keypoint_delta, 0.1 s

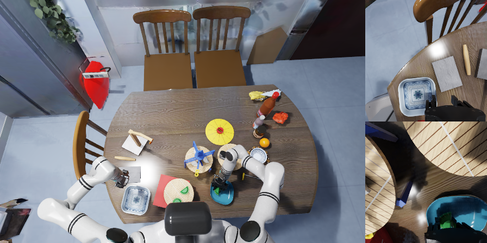R 175 1267 157, -15 91 -38, 92 -1 -39, 31. L -316 1132 183, 0 100 0, 28 0 96, 42. Camera 1302, -2 91 41, 100 2 0

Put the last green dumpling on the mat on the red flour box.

R501476501512500495490500504 L500500500501500504499500496
